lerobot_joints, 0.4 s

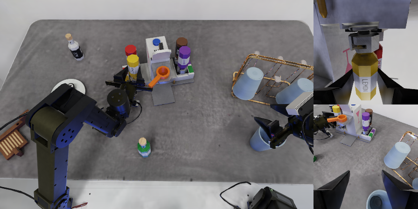R joints -29 50 53 -61 -46 -51, 233 -290 223, 64 46 -62, 58 -81 0, 58. L joints -31 122 45 80 -21 -179, 466 99 112, 99 -17 -1, 17 99 -1, 40. Camera -1 -3 726, 46 2 -89, 2 -100 -1
{"right_j1.pos": -29.0, "right_j2.pos": 50.2, "right_j3.pos": 53.1, "right_j4.pos": -60.6, "right_j5.pos": -46.0, "right_j6.pos": -50.8, "right_grip.pos": 62, "left_j1.pos": -31.0, "left_j2.pos": 122.4, "left_j3.pos": 44.7, "left_j4.pos": 79.6, "left_j5.pos": -20.8, "left_j6.pos": -179.5, "left_grip.pos": 43}

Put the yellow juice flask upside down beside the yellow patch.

{"right_j1.pos": -29.0, "right_j2.pos": 50.2, "right_j3.pos": 53.1, "right_j4.pos": -60.6, "right_j5.pos": -46.0, "right_j6.pos": -50.8, "right_grip.pos": 62, "left_j1.pos": -31.2, "left_j2.pos": 122.7, "left_j3.pos": 44.1, "left_j4.pos": 80.8, "left_j5.pos": -21.2, "left_j6.pos": -178.9, "left_grip.pos": 55}
